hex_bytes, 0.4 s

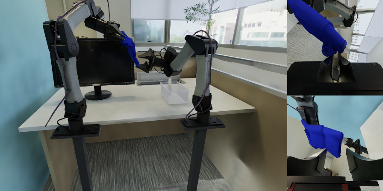R -27 130 896, -97 -22 -15, -25 92 31, 61. L -103 0 805, 93 37 -3, 36 -92 -16, 11. Camera 428, 0 35 93, 100 0 0

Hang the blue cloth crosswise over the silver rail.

8147E481C7F57FF818FF18057FB8028077FE7EAFFF
